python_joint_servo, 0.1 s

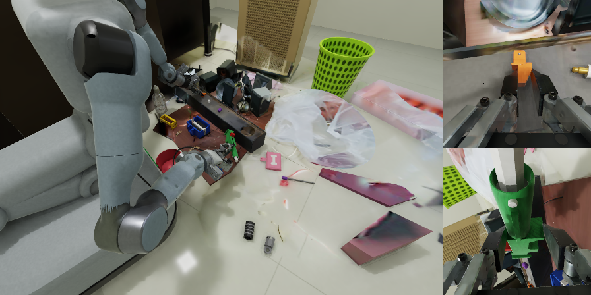R joints -89 58 1 100 130 16 -10, 373 -157 140, 87 22 -44, -48 17 -86, 43. L joints -17 -50 126 -76 -125 -26 -8, 563 347 103, 68 -8 -73, -12 -99 0, 14. Camera -97 -660 893, 43 53 -74, 77 -63 0
right.servo_j([-1.558, 1.006, 0.016, 1.742, 2.261, 0.273, -0.182])
right.gripper.move(0.043)
left.servo_j([-0.304, -0.872, 2.199, -1.327, -2.185, -0.461, -0.141])
left.gripper.move(0.014)

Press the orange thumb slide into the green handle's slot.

right.gripper.move(0.000)
left.servo_j([-0.308, -0.869, 2.200, -1.331, -2.183, -0.460, -0.142])
left.gripper.move(0.000)
